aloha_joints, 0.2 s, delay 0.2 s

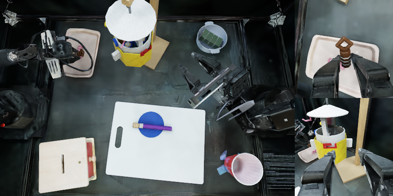R joints 18 -12 52 77 -75 -49, 95 -115 269, 77 64 -1, 64 -77 2, 40. L joints 48 -25 65 -39 10 79, 204 256 99, 40 -53 -75, -92 -17 -36, 17. Camera -117 2 721, 24 -2 -97, -1 -100 1
[0.834, -0.433, 1.136, -0.677, 0.174, 1.379, 0.25, 0.318, -0.214, 0.903, 1.340, -1.303, -0.849, 0.59]

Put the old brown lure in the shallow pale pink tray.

[1.092, -0.153, 0.857, -0.477, 0.556, 1.440, 0.00, 0.318, -0.214, 0.903, 1.340, -1.303, -0.849, 0.60]
